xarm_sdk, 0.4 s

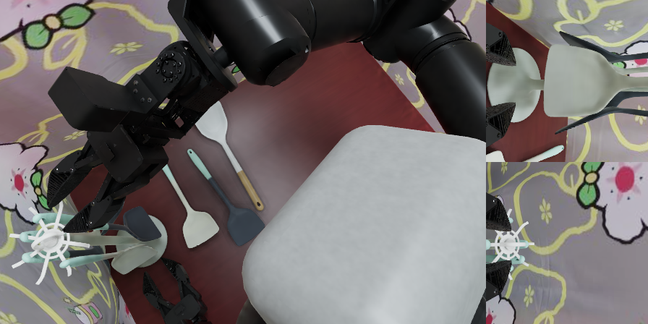R 311 246 456, -7 92 -39, 100 8 0, 36. L 212 284 62, 94 17 -30, 17 -98 -1, 45. Camera 156 59 873, 20 -13 -97, -54 -84 0
right.set_servo_cartesian([311.2, 246.1, 456.0, -179.7, -67.3, 94.2])
right.set_gripper_position(332)
left.set_servo_cartesian([211.6, 284.0, 62.0, -177.8, -72.6, 7.8])
left.set_gripper_position(416)

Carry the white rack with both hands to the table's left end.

right.set_servo_cartesian([309.2, 232.8, 467.1, -180.0, -68.1, 94.8])
left.set_servo_cartesian([193.2, 280.2, 70.0, -178.7, -72.8, 8.7])
left.set_gripper_position(421)
